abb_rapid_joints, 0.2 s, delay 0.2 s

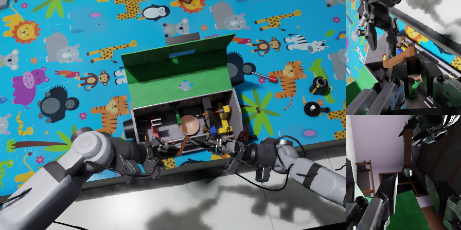R joints -37 45 -39 71 -69 28 69, 416 -43 528, 29 89 35, -16 -32 94, 39. L joints 8 -31 39 -114 7 -13 50, 392 30 543, 13 -66 -74, -47 61 -63, 15. Camera 105 84 1605, 35 -6 -93, -17 -99 0
T_ROB_R: MoveAbsJ [-37.1,44.9,-38.7,70.9,-68.7,27.9,68.5], vmax, fine, tool0;
T_ROB_R: g_MoveTo 38.8;
T_ROB_L: MoveAbsJ [8.4,-31.0,39.0,-114.3,7.0,-13.4,50.1], vmax, fine, tool0;
T_ROB_L: g_MoveTo 14.7;

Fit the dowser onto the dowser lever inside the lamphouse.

T_ROB_R: MoveAbsJ [-40.5,42.5,-38.5,69.0,-65.4,28.7,72.3], vmax, fine, tool0;
T_ROB_R: g_MoveTo 39.2;
T_ROB_L: MoveAbsJ [7.2,-26.9,37.4,-116.2,3.7,-15.2,51.5], vmax, fine, tool0;
T_ROB_L: g_MoveTo 0.0;
